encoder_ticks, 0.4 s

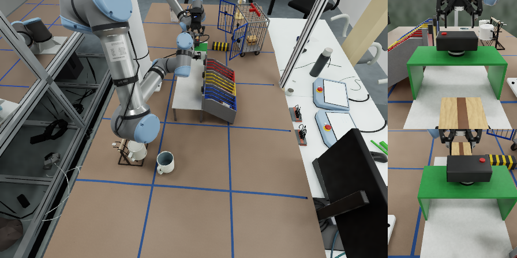R joints 32 -72 116 -51 120 -3, 337 -79 247, 1 64 -77, 100 -1 0, 81. L joints -38 -97 -90 -195 -125 -13, 349 238 190, -1 -88 -47, -100 1 0, 55. Camera 436 -1135 1007, -4 57 -82, 100 7 0
2407,1232,3369,1470,3418,2015,81,1615,941,1027,-171,626,1905,55

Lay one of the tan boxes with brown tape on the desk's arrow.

2407,1232,3369,1470,3418,2015,81,1621,938,1038,-178,631,1909,15
